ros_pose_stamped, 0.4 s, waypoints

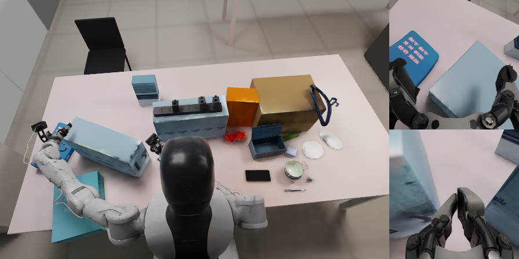R 508 211 197, 68 69 -26, 71 -70 1, 0. L 585 706 307, 91 11 -39, 23 -93 29, 118. Camera -146 -24 1401, 51 -3 -86, -9 -100 -2
right_pose: {position: {x: 0.5078, y: 0.2106, z: 0.1965}, orientation: {x: -0.732, y: -0.309, z: -0.561, w: 0.231}}
right_gripper: {position: 0.0000}
left_pose: {position: {x: 0.5849, y: 0.7057, z: 0.3066}, orientation: {x: 0.814, y: 0.183, z: 0.548, w: 0.058}}
left_gripper: {position: 0.1177}

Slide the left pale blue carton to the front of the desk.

right_pose: {position: {x: 0.5308, y: 0.2426, z: 0.1885}, orientation: {x: -0.726, y: -0.319, z: -0.559, w: 0.244}}
left_pose: {position: {x: 0.6094, y: 0.6984, z: 0.2816}, orientation: {x: 0.819, y: 0.174, z: 0.543, w: 0.062}}
left_gripper: {position: 0.1180}
